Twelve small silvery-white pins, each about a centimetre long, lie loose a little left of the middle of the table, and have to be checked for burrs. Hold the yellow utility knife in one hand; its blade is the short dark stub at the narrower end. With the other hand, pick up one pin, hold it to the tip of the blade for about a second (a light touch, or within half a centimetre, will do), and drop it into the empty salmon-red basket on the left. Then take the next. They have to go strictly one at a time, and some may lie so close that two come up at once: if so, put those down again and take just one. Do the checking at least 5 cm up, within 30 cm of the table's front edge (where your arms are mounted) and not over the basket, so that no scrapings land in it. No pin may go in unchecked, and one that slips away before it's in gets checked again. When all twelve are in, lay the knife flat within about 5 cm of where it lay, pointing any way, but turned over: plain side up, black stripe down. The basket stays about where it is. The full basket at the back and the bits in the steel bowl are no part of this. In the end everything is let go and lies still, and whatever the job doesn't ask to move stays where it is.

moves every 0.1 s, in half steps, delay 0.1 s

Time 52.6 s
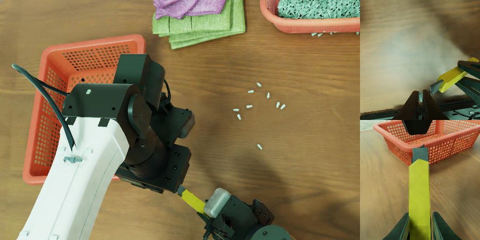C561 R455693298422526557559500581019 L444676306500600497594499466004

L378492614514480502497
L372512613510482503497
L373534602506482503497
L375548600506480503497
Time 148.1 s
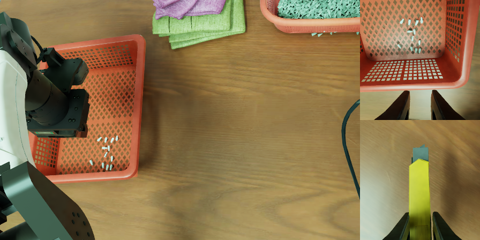C561 R536692325481589542590498544019 L408672328499600501599501488019

R533586502494490503490 L499516504
R518580481488496502490 L499516504
R504548485492498501490 L498514502
R501530490 L500510502
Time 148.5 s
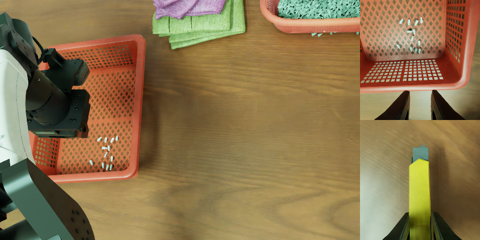C561 R543703327480589541589499545019 L408673328499600500599501488019

R501522490 L500510502
R500520488 L500510502
R501518490 L500510502
R501518490 L500510502
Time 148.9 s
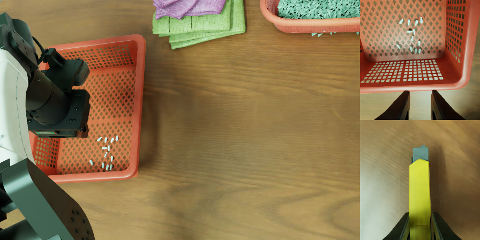C561 R543704327480589541589499545019 L408673328499600500599501488019

R501518490 L500508502
R501516490 L500506502
R501516490
R501516490
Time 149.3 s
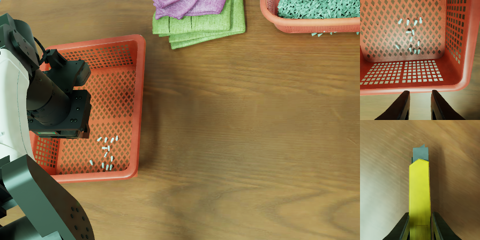C561 R543704327480589541589499545019 L408674328500600499599500488019

R501516490
R501516490
R499514490
R499508494
R500504498
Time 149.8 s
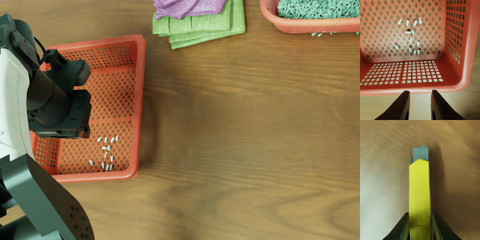C561 R543706326480590539589500545019 L408674329500600499599500488019

R500502498
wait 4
R500506500
R500512500
R500512500
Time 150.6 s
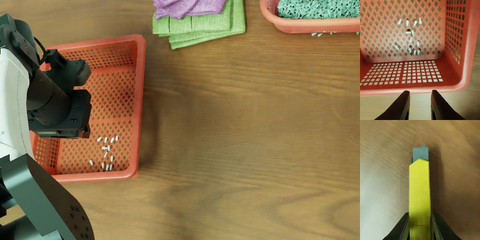C561 R543706326479590539589501546019 L408674329500600499599500488019

R500514498
R500514500
R500512498
R499512496
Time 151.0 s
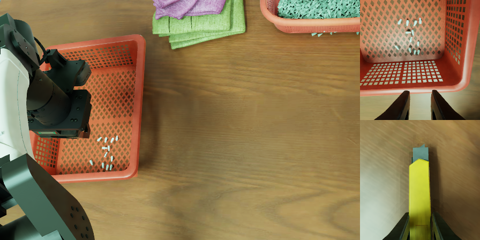C561 R543708326479590539589501546019 L408674329500600499599500488019

R500508498
R500510500
R500510500
R500512498
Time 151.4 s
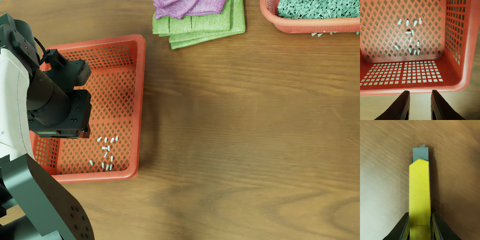C561 R543710326479590539589501546019 L408674329500600499599500488019

R500510498
R500512498
R501514496
R501518494
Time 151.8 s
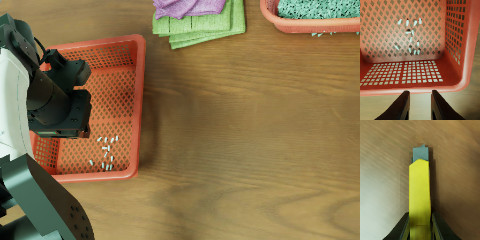C561 R543710327479589540589500546019 L408674329500600499599500488019

R501520492
R503522490
R500500500500500500490
R500500500
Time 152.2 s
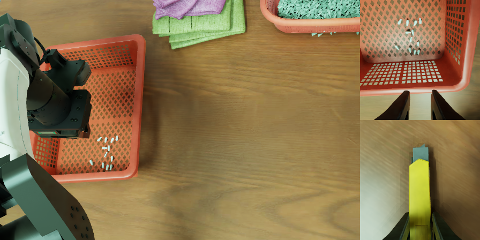C561 R542710328478588542589500546019 L408674329500600499599500488019

hold
hold
R500500500500500500523
R500500500500500500523
R500502500500500500519
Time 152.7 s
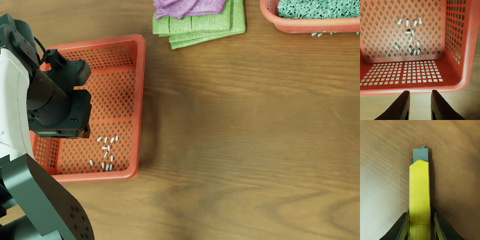C561 R542710328478588542589500546032 L408674329500600499599500488019

hold
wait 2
R499458510504500499500
R499416522510500501500
R502380516512500500500
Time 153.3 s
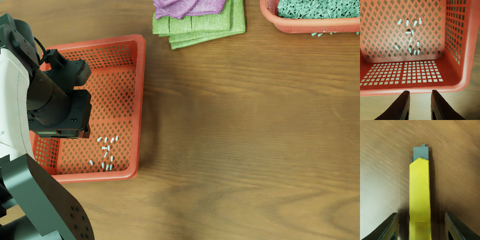C561 R543710327478589540589501546041 L408674329500600499599500488019

R506354517516502500500
R509358507516502500500
R512376500514502500500
R510404501512500500500
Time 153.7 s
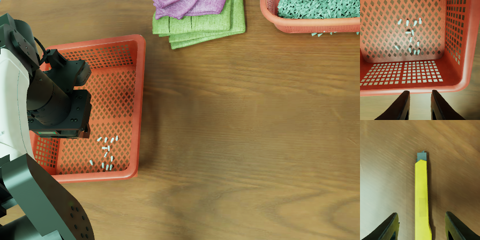C561 R544694325479589540589501545041 L408674329500600499599500488019

R507424505510500501500
R503472504504500499500
R500510498498500498500
R500512498
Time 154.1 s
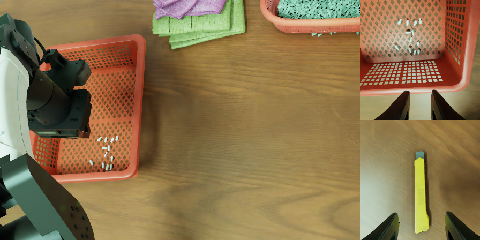C561 R545688323479589540589501545041 L408674329500600499599500488019

R502512498
R502506498
hold
hold
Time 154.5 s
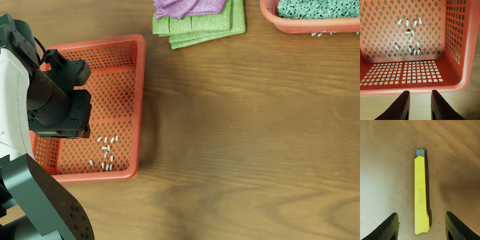C561 R545689323479590539589501545041 L408674329500600499599500488019

hold
hold
hold
hold
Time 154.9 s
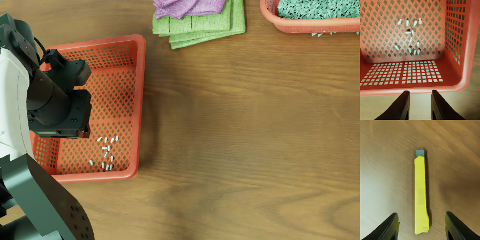C561 R545689323479590539589501545041 L408674329500600499599500488019

hold
hold
hold
hold
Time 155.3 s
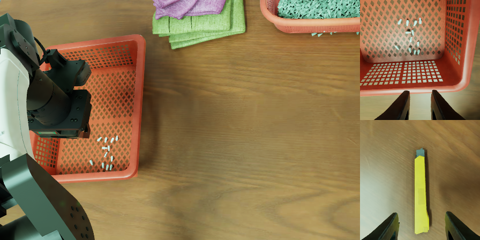C561 R545689323479590539589501545041 L408674329500600499599500488019

hold
hold
hold
hold
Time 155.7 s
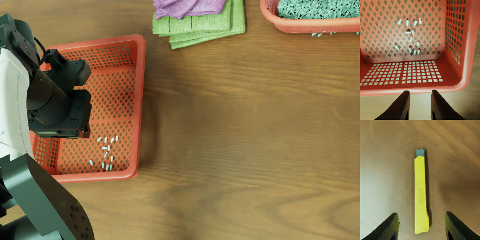C561 R545689323479590539589501545041 L408674329500600499599500488019

done
